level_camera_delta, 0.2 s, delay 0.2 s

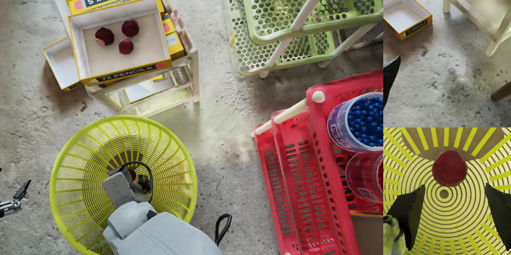R -197 794 -46, -25 94 24, 87 11 48, 50. L -512 754 -28, 27 59 76, 95 -5 -30, 92. Camera 1160, -3 99 14, 100 3 0

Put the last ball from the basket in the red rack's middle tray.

R495504501500499501499
